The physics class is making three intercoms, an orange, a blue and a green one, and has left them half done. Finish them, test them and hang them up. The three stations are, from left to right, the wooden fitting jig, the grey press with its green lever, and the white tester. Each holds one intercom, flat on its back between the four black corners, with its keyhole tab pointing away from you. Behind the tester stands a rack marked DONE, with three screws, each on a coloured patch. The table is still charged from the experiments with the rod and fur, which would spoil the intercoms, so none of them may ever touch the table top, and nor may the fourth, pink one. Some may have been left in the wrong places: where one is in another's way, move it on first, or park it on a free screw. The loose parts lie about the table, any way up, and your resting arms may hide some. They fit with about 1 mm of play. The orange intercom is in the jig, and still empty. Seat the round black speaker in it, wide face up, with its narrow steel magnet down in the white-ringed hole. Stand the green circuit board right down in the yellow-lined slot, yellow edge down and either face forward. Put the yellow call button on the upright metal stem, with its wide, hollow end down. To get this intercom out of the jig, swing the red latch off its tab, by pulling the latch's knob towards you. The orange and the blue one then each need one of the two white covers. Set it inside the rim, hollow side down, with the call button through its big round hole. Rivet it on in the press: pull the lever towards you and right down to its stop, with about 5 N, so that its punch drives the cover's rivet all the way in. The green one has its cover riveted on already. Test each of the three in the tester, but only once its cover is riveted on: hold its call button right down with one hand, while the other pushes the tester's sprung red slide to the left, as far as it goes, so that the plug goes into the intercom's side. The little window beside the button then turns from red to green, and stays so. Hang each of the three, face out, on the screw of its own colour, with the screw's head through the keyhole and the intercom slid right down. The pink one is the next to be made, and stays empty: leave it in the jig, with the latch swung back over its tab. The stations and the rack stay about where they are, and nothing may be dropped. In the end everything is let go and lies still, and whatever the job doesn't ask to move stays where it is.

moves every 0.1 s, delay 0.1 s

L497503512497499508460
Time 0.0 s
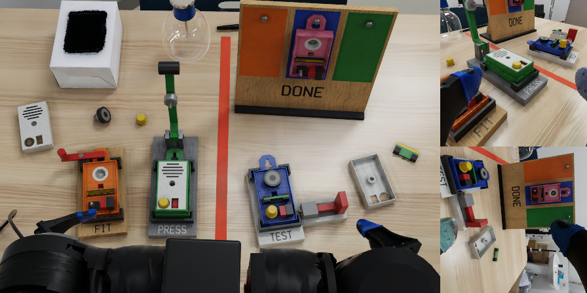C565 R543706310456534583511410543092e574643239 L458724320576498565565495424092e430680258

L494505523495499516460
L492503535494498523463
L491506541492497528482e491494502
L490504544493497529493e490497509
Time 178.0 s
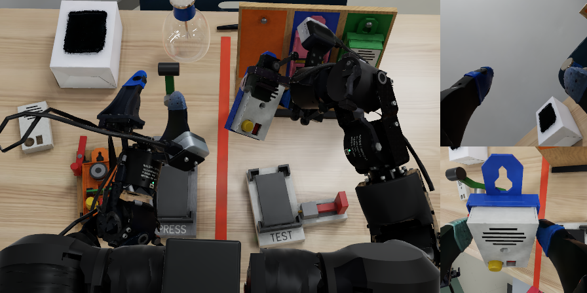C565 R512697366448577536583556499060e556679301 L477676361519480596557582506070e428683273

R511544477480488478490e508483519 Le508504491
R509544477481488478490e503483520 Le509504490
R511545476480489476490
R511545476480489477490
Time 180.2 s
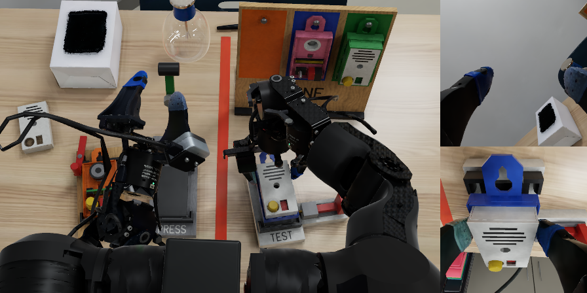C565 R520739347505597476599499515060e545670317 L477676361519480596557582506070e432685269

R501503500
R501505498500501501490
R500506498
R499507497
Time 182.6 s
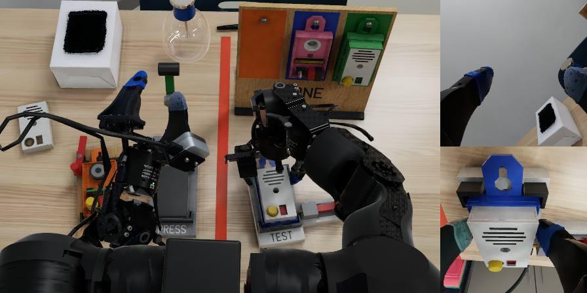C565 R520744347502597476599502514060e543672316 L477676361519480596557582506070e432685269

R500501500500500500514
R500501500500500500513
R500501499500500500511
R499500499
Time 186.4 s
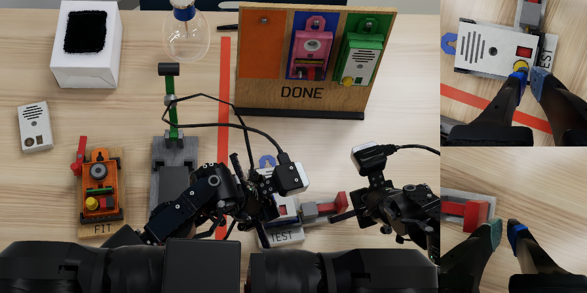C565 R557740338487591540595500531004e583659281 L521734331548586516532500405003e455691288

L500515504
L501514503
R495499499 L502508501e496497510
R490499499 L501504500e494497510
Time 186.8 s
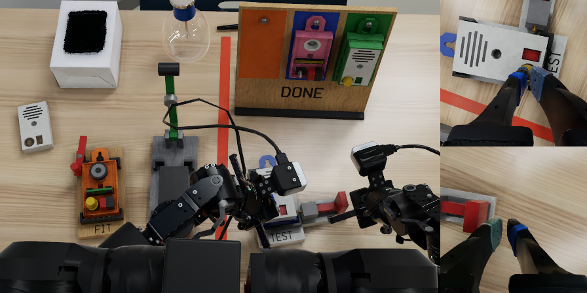C565 R557740338487591540595499531004e583659281 L522738333549586516533500406003e455690289

R487499499 L497504500
R487500499 L496504501
R488500498 L496504500
R485500498 L496504499
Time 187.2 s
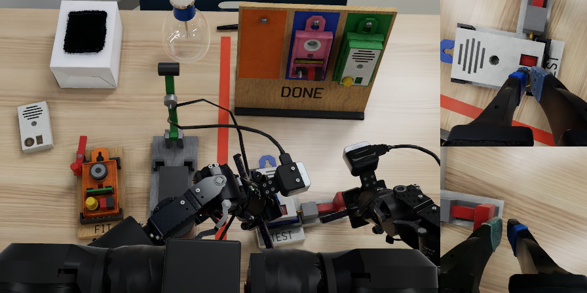C565 R553740338488591541595499531004e583660281 L523738333549586516532499405003e454690292

R485499498 L496503500e494498506
R485499499 L497503500e494497508
R488499499 L497502500
R491499500 L497502500
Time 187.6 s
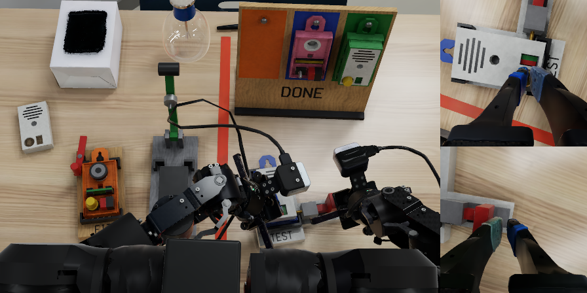C565 R550740338489591540595498531003e582662282 L523738333549586516531500405003e453689293

R495499500 L497502500
R495499500 L498502499
R496499500 L498502500
R496499500 L498502500
R505499502 L498502500
R515498503 L498502500
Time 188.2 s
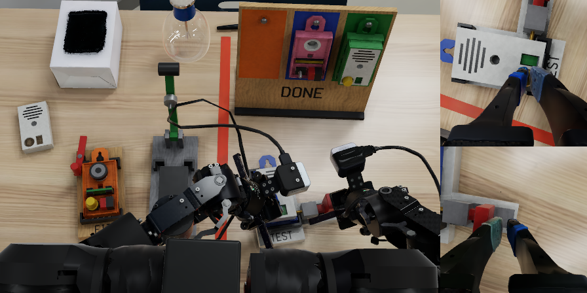C565 R549740338489591540595498531003e582662282 L523738333549586516531500405003e453689293

R515499503 L498502500
R518499503 L498502500
R518500503 L498502500
R517500503 L498502500
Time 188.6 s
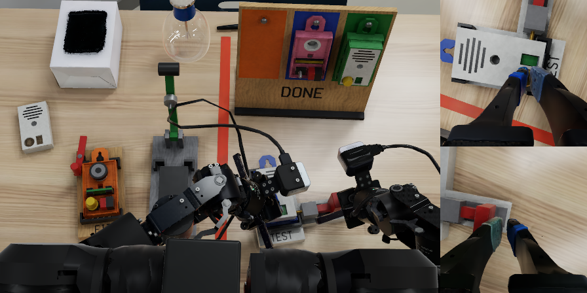C565 R551740338486591540595500533003e583661281 L522738333549586516531500405003e453689293

R512499502 L497498500e493497508
R507499501 L497495500e492496509
R505499501 L497493500
R505499501 L501490500
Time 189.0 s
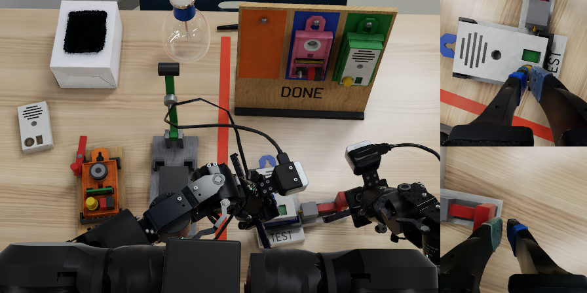C565 R554740339486591540595500532003e583660281 L521738333547587516532500405003e451688295

R505500501 L503489499
R506500501 L504488499
R505499501 L505489499
R504499501 L507491500500500497500
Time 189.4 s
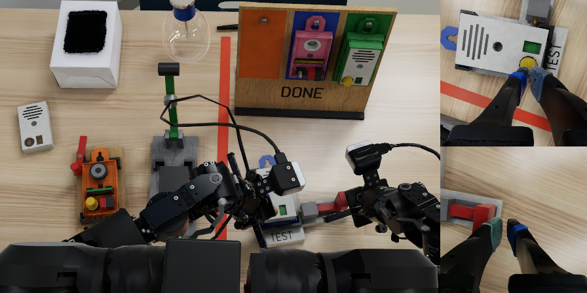C565 R555740339486591540595500532003e583660281 L519736332545588515532500405003e450688295

R502500501 L507493500500500497500
L508493500500500496500
L508493500500500496500
L508493500500500497500
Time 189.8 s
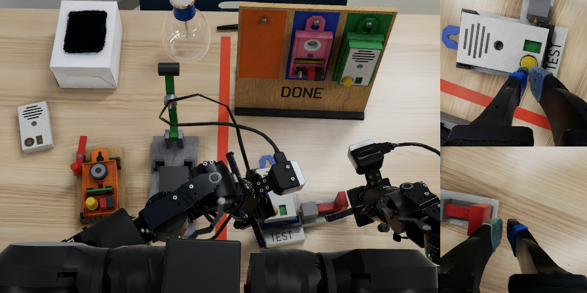C565 R556740339487591540595499532003e583659281 L519736332545588515532500405003e450688295

L506494500
L505496500
L503498499
L502499499e498498504
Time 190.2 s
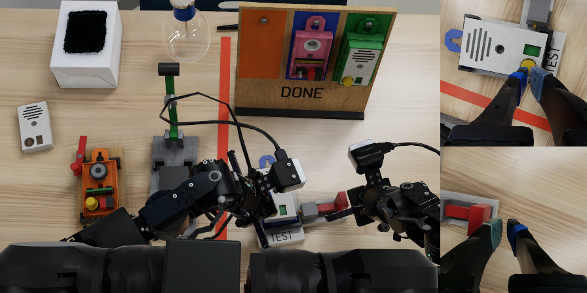C565 R556740339487591540595499532003e583659281 L520735333546587516533500406003e450688296

L502499499
hold
hold
hold
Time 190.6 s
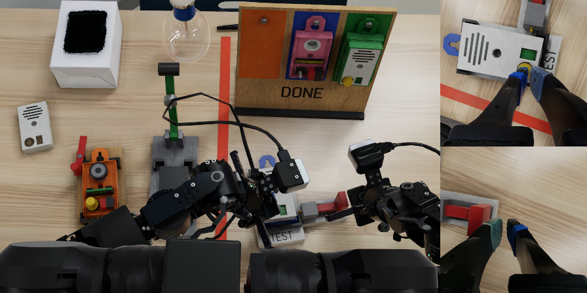C565 R556740339487591540595499532003e583659281 L521734332547587515532499405003e450688296

R501492500 L492489500500499500540
R503485500 L486476500501498499540
R504480501 L466483509502489499540
R504480501 L448497518503481499539
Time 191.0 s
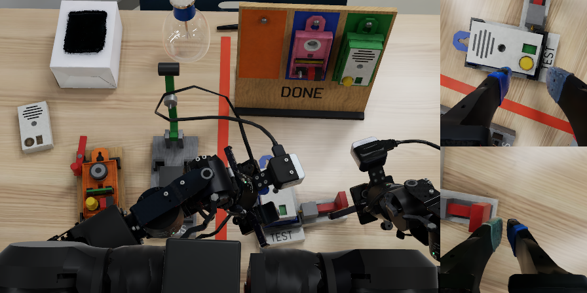C565 R556737339487591540595500532003e584657281 L518728333548586519535500406041e446687295

R502488500 L436509519502477500526
R501495500 L434511517502477500511
L436510516503477499500
L436510516502477499500
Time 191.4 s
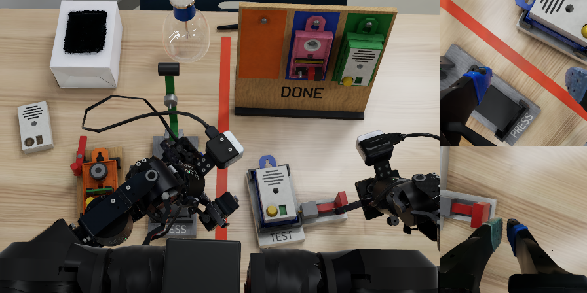C565 R557733339487591540595499532003e586654280 L495729343542583537563503422073e433685288

L436510515502477500500
L436510517502477500500
L436511516502477499500
L436511517502476499500
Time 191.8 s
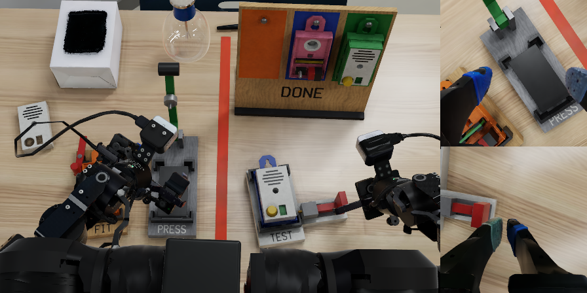C565 R557732339487591540595499532003e586654280 L471731352530579553584504446073e425681280

L437510516502477499500
L438509516502477498500
L438508518502476499500e504503497
L440508519503476499500e507506502
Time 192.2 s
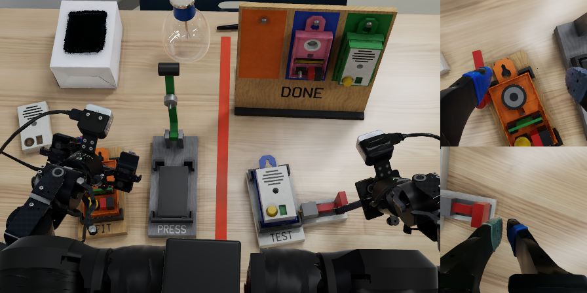C565 R557732339487591540595499532003e586654280 L446733360512576564597504476073e423679278

L443507519504476497500
L443507519503477496500
L447506520504479497500
L455506519504481498500
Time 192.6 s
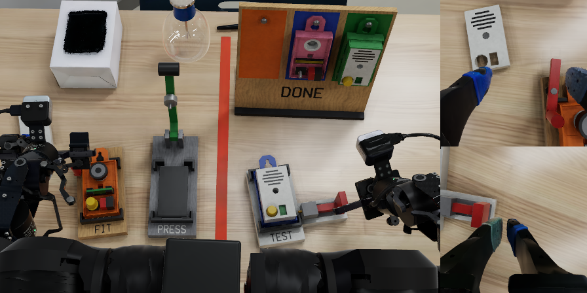C565 R557732339487591540595499532003e586654280 L422736367492573568600502509073e425681280

L475512515502488498500
L489517513501494498500
L499515509
L503510506
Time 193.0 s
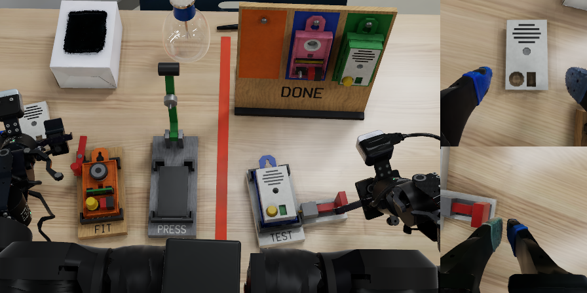C565 R557732339487591540595499532003e586654280 L411741372483571568597500524073e428682288

L504504504
L503502501
L503501500
L503501500
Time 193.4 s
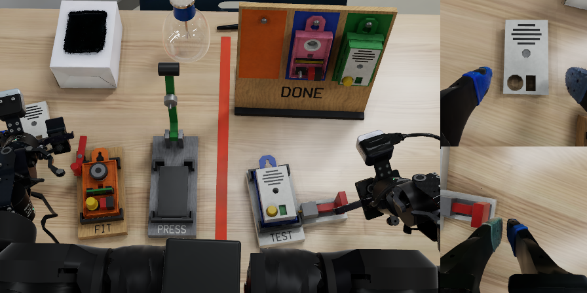C565 R557732339487591540595499532003e586654280 L411742374483571568597500525073e429682290

L503502500
L502502499
L503501500
hold
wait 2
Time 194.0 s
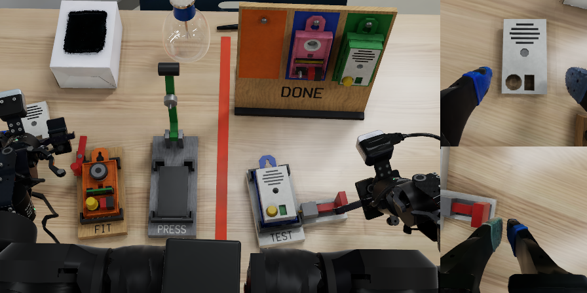C565 R557732339487591540595499532003e586654280 L411743374483571568597500524073e429682290

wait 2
L498507502
L497513503
L497513503
L499507504
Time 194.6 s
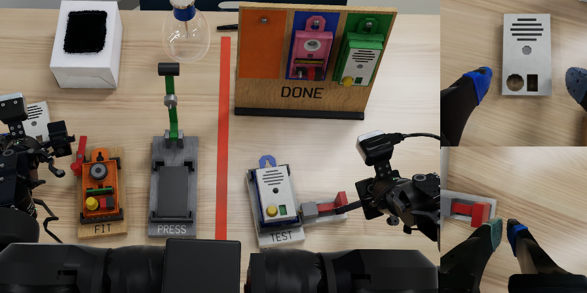C565 R557732339487591540595499532003e586654280 L411746374484572568597500524073e430682292

L499505505
L499506504
L499506504
L499505505
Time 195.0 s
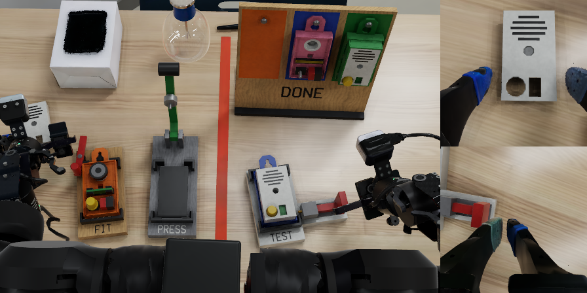C565 R557732339487591540595499532003e586654280 L411749375483572568597500524073e432682296

L499505505
L500504504
L500502503500500500460
L500500502501500500460
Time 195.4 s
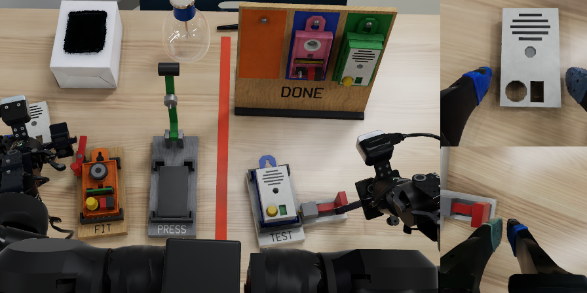C565 R557732339487591540595499532003e586654280 L410751376483572568597500524067e434681300

L499499501501500500460
L500499501500500500460
L499499500500499500460
L499499500500499500460
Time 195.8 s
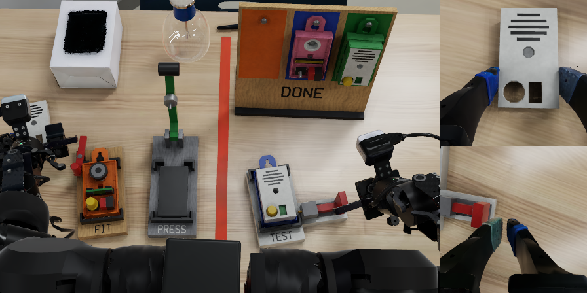C565 R557732339487591540595499532003e586654280 L411751376484571568597499524054e434681300

hold
hold
hold
hold
L498491499
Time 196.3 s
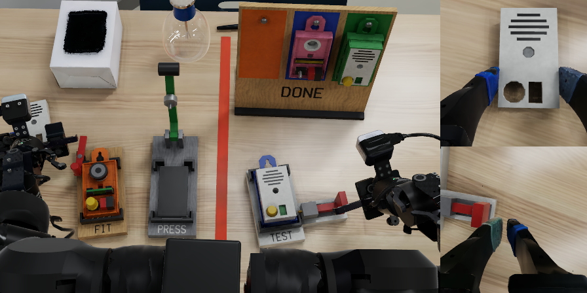C565 R557732339487591540595499532003e586654280 L411751377484571568597500524054e433681299

L496482498
L499470490
L503465481500501501490
L521468470500504501490
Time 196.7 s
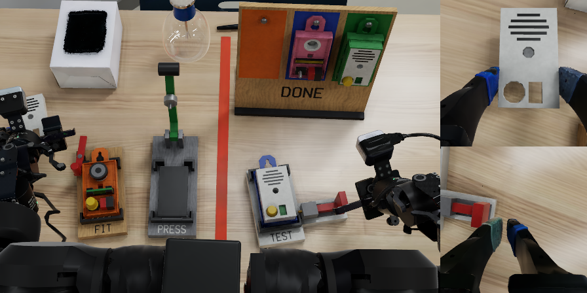C565 R557732339487591540595499532003e586654280 L411744376483571568597499525054e430682293

L532474461499504501490
L543485456498506500490
L545493454498507500490
L546498453498506500490
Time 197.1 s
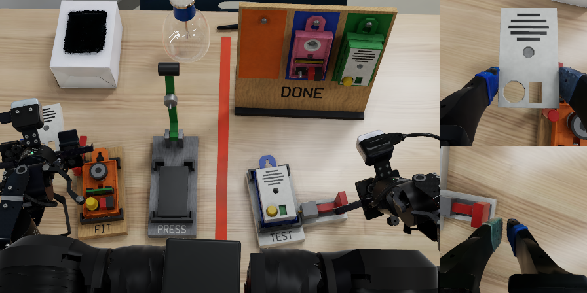C565 R557732339487591540595499532003e586654280 L425732362487571570598499520054e425681274

L548499453498505500490
L543503460497505499490
L536506466498505498490
L519511481e516504483
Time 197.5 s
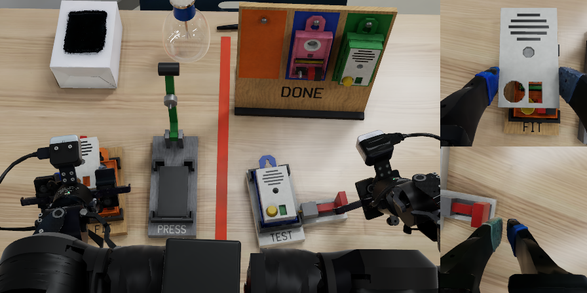C565 R557732339487591540595499532003e586654280 L440731347491572569599499514054e426679262

L508515491e517507491
L502513497
L500509500
L501504501
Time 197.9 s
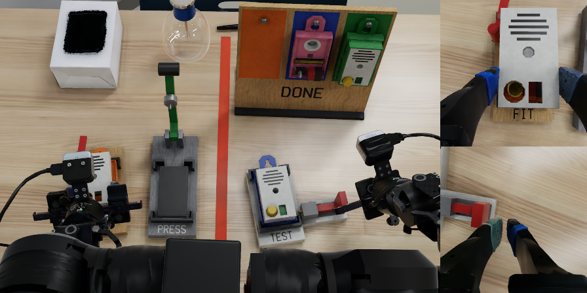C565 R557732339487591540595499532003e586654280 L445735342493573568599499512054e431680258

hold
L501499502
L501499502
L501499502
hold
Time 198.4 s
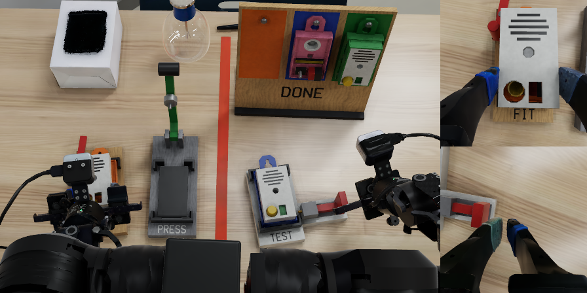C565 R557732339487591540595499532003e586654280 L445736342492573568599499512054e431681258

hold
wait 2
L500503500
L500505501
L501506500
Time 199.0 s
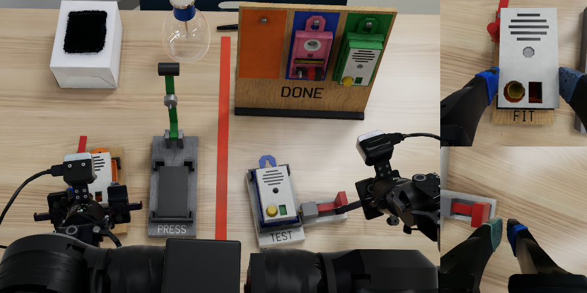C565 R557732339487591540595499532003e586654280 L445736343493572569599499512054e432681258

L501506500
L501504500
hold
hold
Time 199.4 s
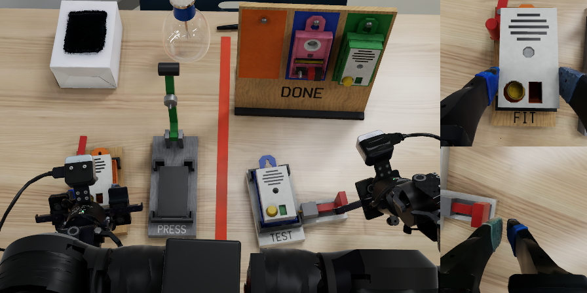C565 R557732339487591540595499532003e586654280 L445738343492572569599499512054e432682258

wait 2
L501501500
L501501500501500501490
L501502500
L500504499
L499504500
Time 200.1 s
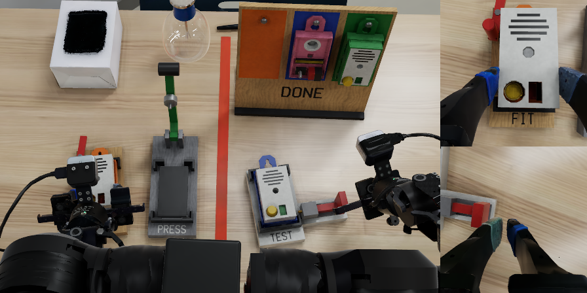C565 R557732339487591540595499532003e586654280 L445739343492572569599499512054e433682258

L500503500
L501503501
L501504500
L500504501
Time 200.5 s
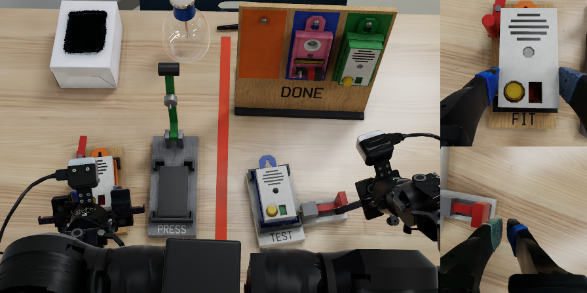C565 R557732339487591540595499532003e586654280 L445740343492572569599499512054e433682258

L500505500
L500506501
L500506500
L500503500
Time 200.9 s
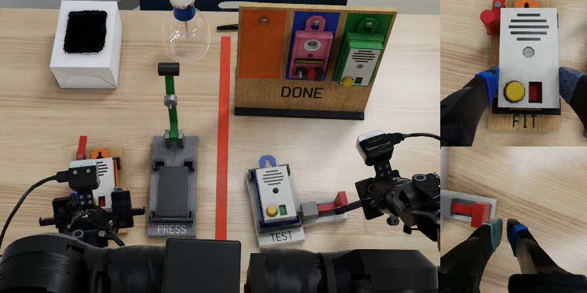C565 R557732339487591540595499532003e586654280 L445742343492572569599500512054e434683259

L500501500
hold
hold
L500501500500500500520
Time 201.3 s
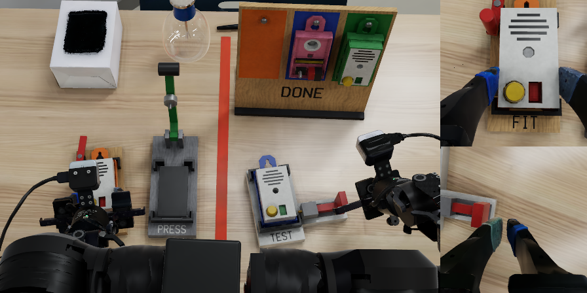C565 R557732339487591540595499532003e586654280 L445743343492571569599500512054e434683259

L500501500500500500520
L500501500499500500517
hold
hold
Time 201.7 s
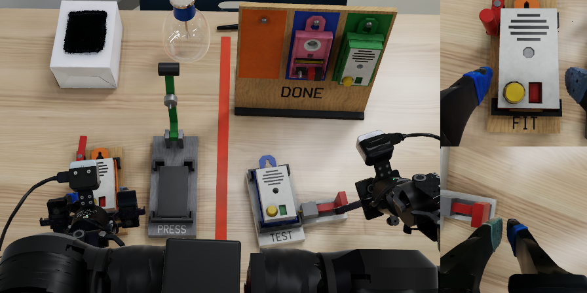C565 R557732339487591540595499532003e586654280 L445743343492571570599500512072e434683259

hold
hold
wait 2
L500502501
L499505502
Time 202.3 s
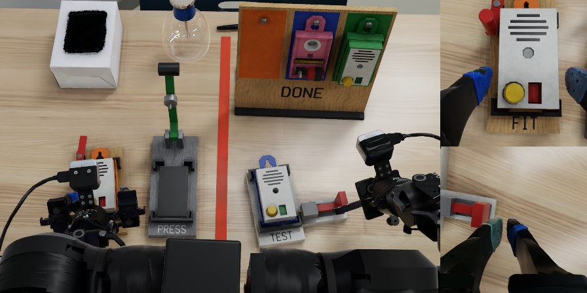C565 R557732339487591540595499532003e586654280 L445743343492572569599500512072e434683259

L499507503501500500500
L500507504
L501506503
L501503502501499500460
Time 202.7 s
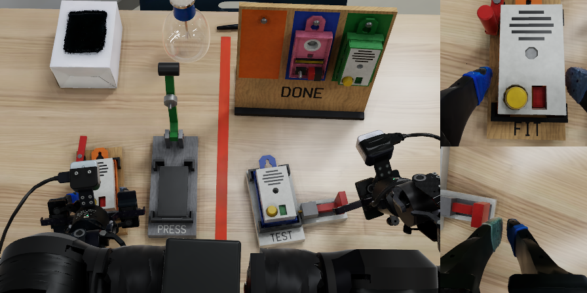C565 R557732339487591540595499532003e586654280 L444745344491572569599500512072e435684260

L501501501501499500460
L501500500500500500460
L500500500500500500460
L500500500500500500460
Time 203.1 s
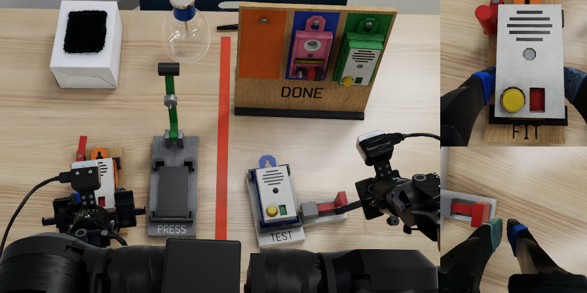C565 R557732339487591540595499532003e586654280 L445746344491571570599500513060e435684261

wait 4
L499490499
L498479498
L510468494501497498490
L521462492501492498490
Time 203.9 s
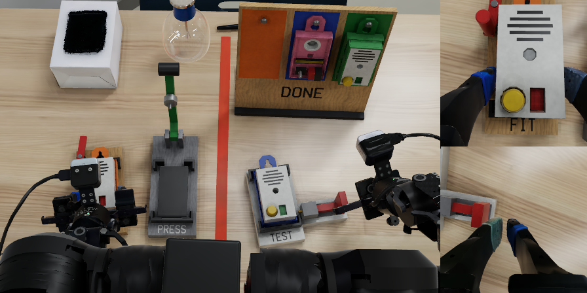C565 R557732339487591540595499532003e586654280 L446741343491572568599499514060e436684260

L544465495501488494490
L562470500501485490490e555518501
L566486507501498493490e553517505
L562497512502511497490
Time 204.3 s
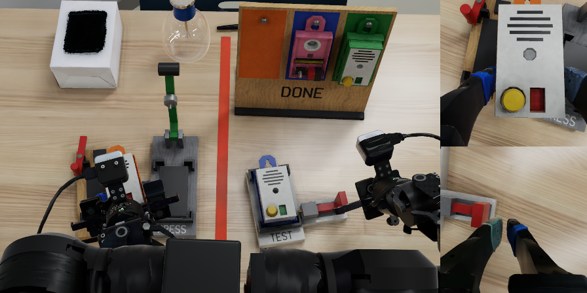C565 R557732339487591540595499532003e586654280 L461731340485574565596495528060e444686258

L539512509501520503490
L521517508502523506490e499502506
L505519506503514506490e501501502
L499519503502504504490
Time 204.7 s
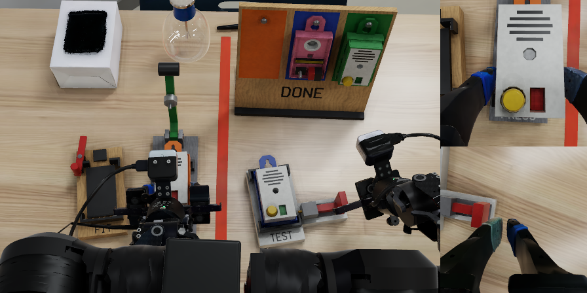C565 R557732339487591540595499532003e586654280 L478735343500574568600496504060e450688260

L499513502
L500505504
L499499505
L499498504
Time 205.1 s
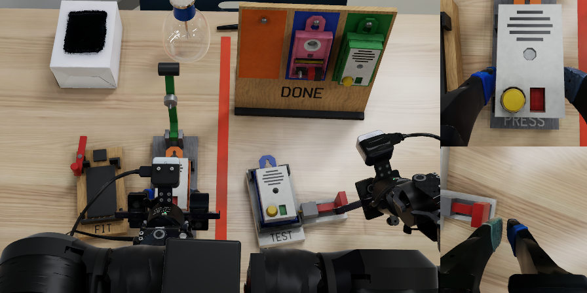C565 R557732339487591540595499532003e586654280 L477741343500573568600500500060e451689261

L499497503
L500497503
L500497503
L500497503
L499498503
L500498502
hold
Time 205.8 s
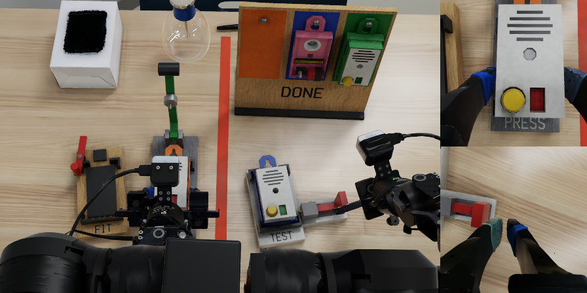C565 R557732339487591540595499532003e586654280 L477741343500573569600500500060e451689261

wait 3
L500503499
L500506499500500499490
L500506498
L499506499
